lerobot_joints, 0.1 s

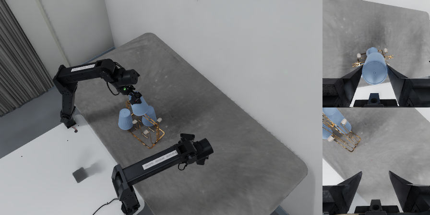R joints -14 88 92 -81 -19 -57, 314 -322 225, 26 27 -93, 71 -71 -1, 73. L joints -47 108 132 -89 -11 -44, 301 27 290, 37 -17 -91, -5 -98 17, 64. Camera -14 -563 1224, 34 42 -84, 78 -63 0
{"right_j1.pos": -14.0, "right_j2.pos": 87.7, "right_j3.pos": 92.5, "right_j4.pos": -80.9, "right_j5.pos": -19.5, "right_j6.pos": -56.8, "right_grip.pos": 74, "left_j1.pos": -47.2, "left_j2.pos": 108.2, "left_j3.pos": 131.6, "left_j4.pos": -89.2, "left_j5.pos": -10.6, "left_j6.pos": -44.2, "left_grip.pos": 64}

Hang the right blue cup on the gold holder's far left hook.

{"right_j1.pos": -14.0, "right_j2.pos": 87.7, "right_j3.pos": 92.5, "right_j4.pos": -80.9, "right_j5.pos": -19.5, "right_j6.pos": -56.8, "right_grip.pos": 75, "left_j1.pos": -38.6, "left_j2.pos": 106.3, "left_j3.pos": 129.7, "left_j4.pos": -89.9, "left_j5.pos": -11.7, "left_j6.pos": -42.9, "left_grip.pos": 48}
